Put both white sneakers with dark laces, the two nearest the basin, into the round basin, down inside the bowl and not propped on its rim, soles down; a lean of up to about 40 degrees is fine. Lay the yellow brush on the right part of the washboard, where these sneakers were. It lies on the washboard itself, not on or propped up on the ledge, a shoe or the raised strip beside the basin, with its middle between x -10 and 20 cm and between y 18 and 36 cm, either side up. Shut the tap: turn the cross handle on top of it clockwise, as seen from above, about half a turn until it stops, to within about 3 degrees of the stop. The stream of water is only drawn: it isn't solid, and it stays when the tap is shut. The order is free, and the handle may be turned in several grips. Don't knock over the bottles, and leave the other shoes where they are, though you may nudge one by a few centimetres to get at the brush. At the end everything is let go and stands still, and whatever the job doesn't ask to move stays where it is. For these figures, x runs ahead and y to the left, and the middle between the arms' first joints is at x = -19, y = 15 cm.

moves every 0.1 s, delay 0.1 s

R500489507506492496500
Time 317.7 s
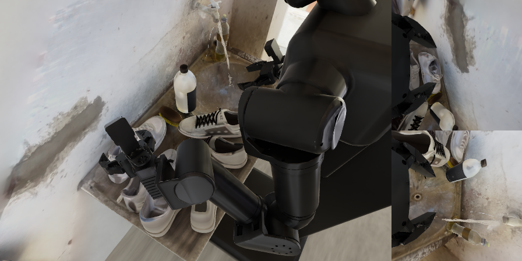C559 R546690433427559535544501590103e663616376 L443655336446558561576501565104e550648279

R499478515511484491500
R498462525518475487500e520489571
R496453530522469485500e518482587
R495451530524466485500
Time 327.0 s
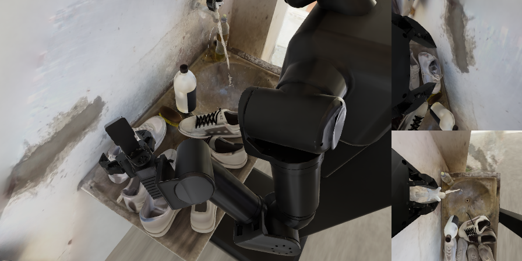C559 R519634472500600501439500421038e575530448 L443655336446558561576501565104e550648279

R502500500500524499500
R502500500500525500500
R502500500500526500500e508490494
R502499500500528500500e511491497
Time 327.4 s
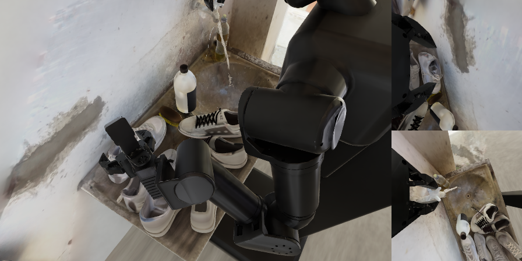C559 R520634472501600501414501449038e574525443 L443655336446558561576501565104e550648279

R501499499500529500500
R501500499500530500500
R501500499500530500500e510491495
R501499499500530500500e513492498
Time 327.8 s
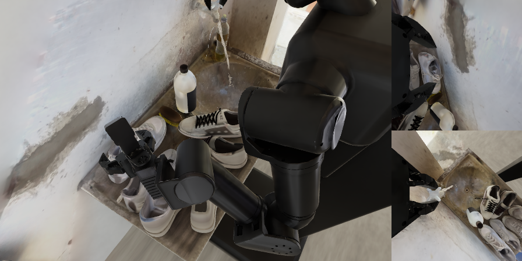C559 R519634472501600500400501492038e576522440 L443655336446558561576501565104e550648279

R500499498500525501500
R501500499500520500500
R500499499500516500500e507497501
R500499499500513500500e510499504
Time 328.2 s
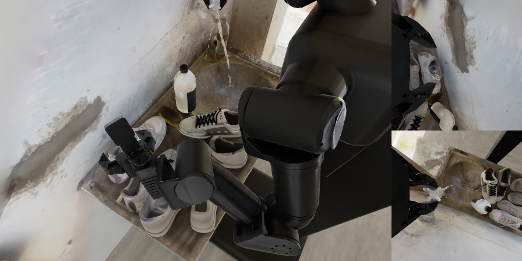C559 R519634472501600500403501525038e578519438 L443655336446558561576501565104e550648279

R500499498500512501500
R500499498500511500500
R500499499500508500500
R500499499499504501504e505501504
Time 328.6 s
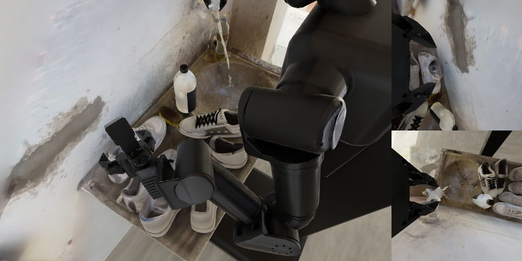C559 R519634471501600501407501537042e580519439 L443655336446558561576501565104e550648279

Re506502506
hold
hold
hold
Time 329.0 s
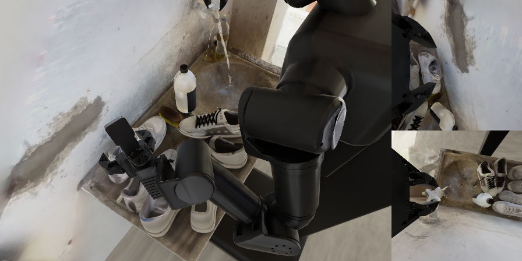C559 R519634471501600500407500538043e580519439 L443655336446558561576501565104e550648279

hold
R499499500500501500530
R499499500500501500530
R499500501500499500523
R499500501500499500509
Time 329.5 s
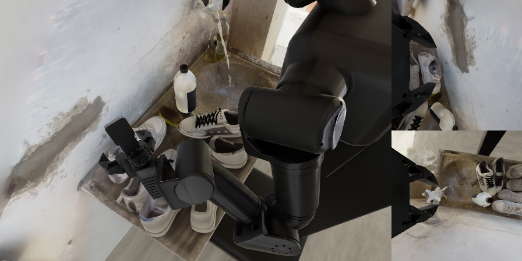C559 R520634471501600500408501540070e581519439 L443655336446558561576501565104e550648279

hold
hold
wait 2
R501491499500500500507
R502482499500500500507
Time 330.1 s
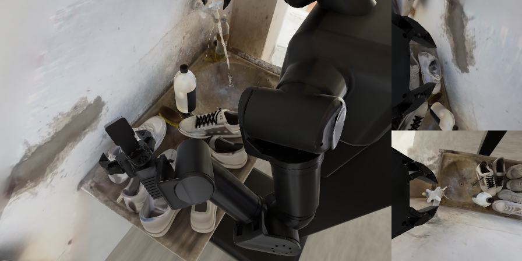C559 R520633471501600500408501539073e582518438 L443655336446558561576501565104e550648279

R507475489500505502519
R513474478498511503516e531483488
R521494464497520504515e534484488
R524515451496526506508
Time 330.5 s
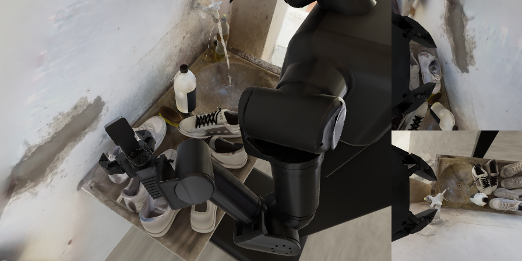C559 R524626463496600497417498556093e589513434 L443655336446558561576501565104e550648279

R527528446496526503507
R524530447496525502505
R517534447497522501505e497502504
R511537448497520499500e485508511
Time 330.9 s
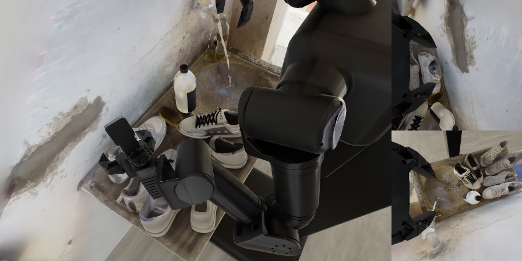C559 R532639442488599495445497583099e591511431 L443655336446558561576501565104e550648279

R504541446496517497500
R500544449498516496500
R496546450498515495500e448528513
R495547450498513494500e448538519
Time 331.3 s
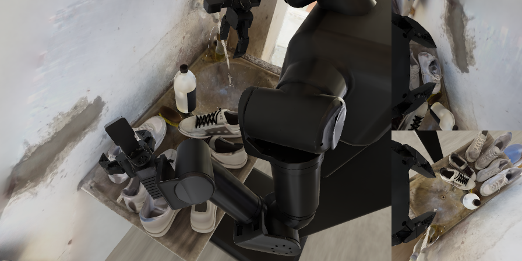C559 R530655421490599496469501595101e577518434 L443655336446558561576501565104e550648279

R492547449497512494500
R490547449497512494500
R490548452498512494500e452557510
R490548452498512494500e459566514
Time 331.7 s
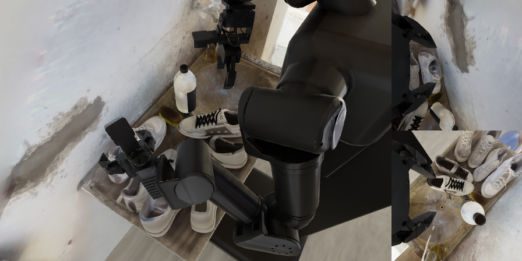C559 R525674403496600496489503599101e557534436 L443655336446558561576501565104e550648279

R494537457496511495500
R496527468497507496500
R498513486499503498500e493524507
R500504496e501514510
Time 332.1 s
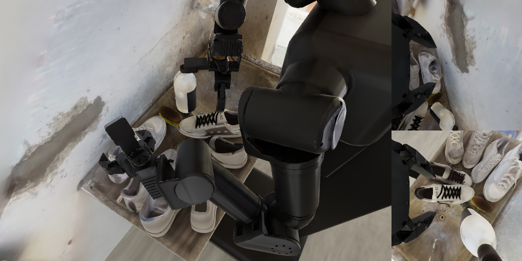C559 R522685391500600493500507600101e547550439 L443655336446558561576501565104e550648279

R501501498
hold
hold
hold
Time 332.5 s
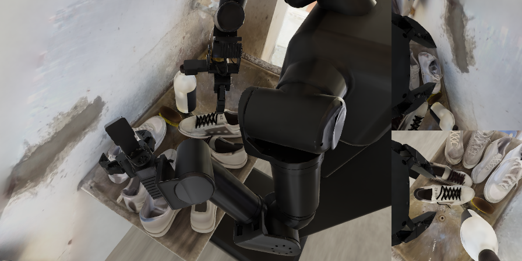C559 R522685390500600493501507600101e547554441 L443655336446558561576501565104e550648279

hold
R503510499
R505521498
R507532497e499541514
R507537497e501550517
R508536493
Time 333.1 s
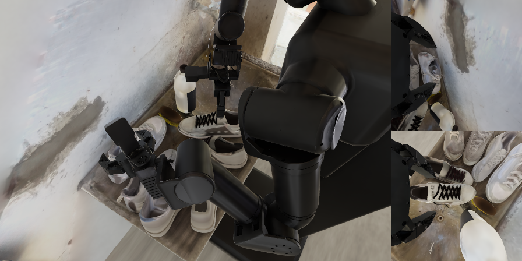C559 R523696390499600493500507600101e546564443 L443655336446558561576501565104e550648279

R504532494
R502522497e505532508
R503515498e510530513
R502507497498501499460
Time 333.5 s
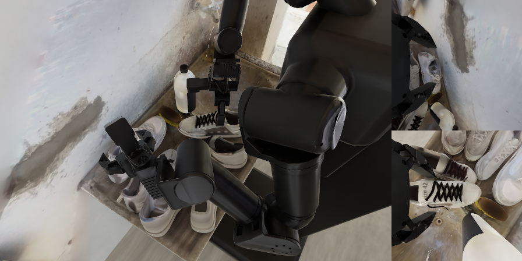C559 R524706389500600493501507600101e546575445 L443655336446558561576501565104e550648279

R501502498499500500460
R499500499500500500460
R499500501500500500460
R499501502500500500460
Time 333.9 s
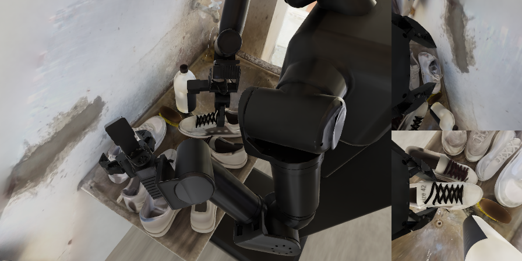C559 R524706388501600492500508600082e547578447 L443655336446558561576501565104e550648279

R499501502501500500460
R499495501
R499490501
R504480498e512496513
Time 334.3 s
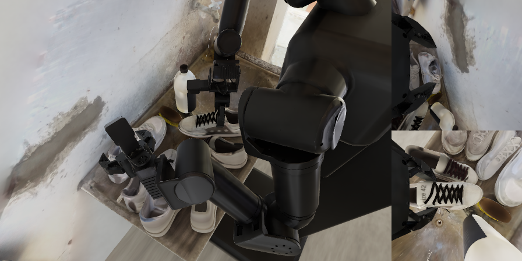C559 R524705389501600493501507600082e549578448 L443655336446558561576501565104e550648279

R507473494e516495517
R512474489
R517477487
R510487492
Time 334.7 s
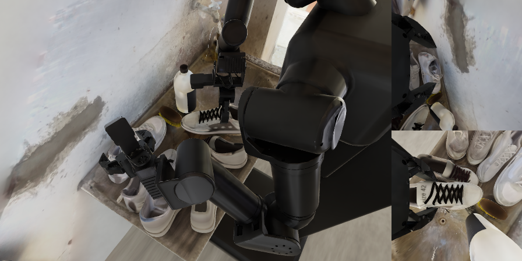C559 R529696387501600493501507600082e552576451 L443655336446558561576501565104e550648279

R502494496
R499497499
R499498499
R499498498
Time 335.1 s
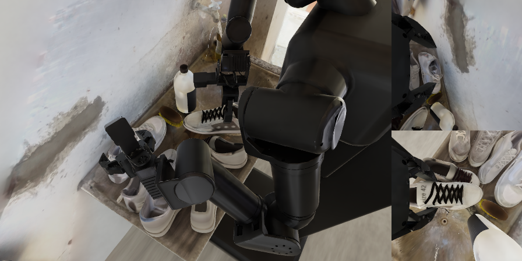C559 R530695387501600493500507600082e553575452 L443655336446558561576501565104e550648279

R500498498
R500499498
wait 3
R511499512500504500490
R521499524501508499490
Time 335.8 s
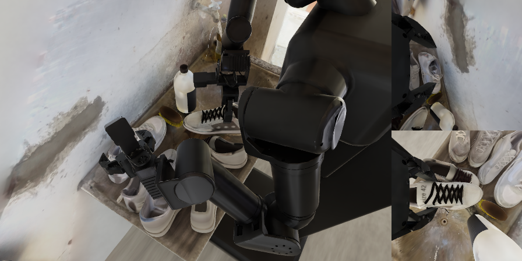C559 R531694387500600492502508600082e557574455 L443655336446558561576501565104e550648279

R533500541503512497490
R538500549503514496490
R539501556503517495490
R535501557504518496490
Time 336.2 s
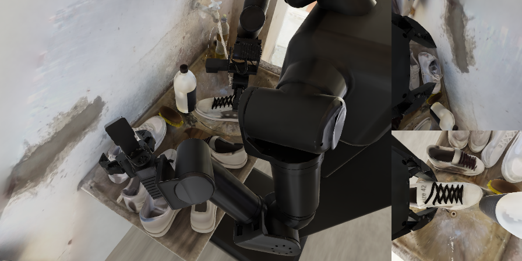C559 R545694406504600496522503597082e573572464 L443655336446558561576501565104e550648279

R527503559504518496490
R522506560504519496490e550498513
R514518558504518496490e535507508
R511528553504516496490
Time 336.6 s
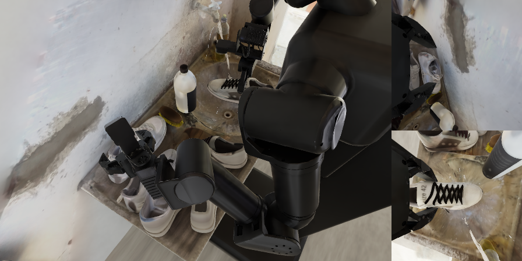C559 R554697430509600500546496589082e589572469 L443655336446558561576501565104e550648279

R507541535502510497490
R504551520501505498490
R503554509
R501552505
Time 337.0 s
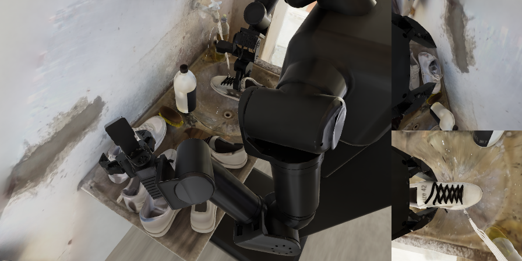C559 R554716440511599501555494583082e587580469 L443655336446558561576501565104e550648279

R502541502
R503530500
R503520500
R502513500
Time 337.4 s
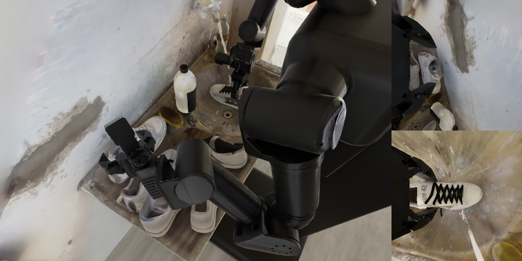C559 R554729441512599501555493583082e580589466 L443655336446558561576501565104e550648279

R501507500500500500518
R501503500500500500518
R501501500500500500515
R501501500500500500507
